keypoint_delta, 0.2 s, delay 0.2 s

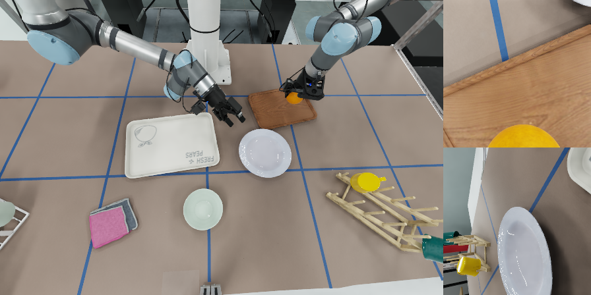R 95 603 381, 69 50 -53, -40 86 31, 88. L 356 607 536, 3 98 17, -99 0 14, 71. Camera 704, 4 91 41, 100 -5 0

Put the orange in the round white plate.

R500500500500500500500500500 L494483491539500494461500506
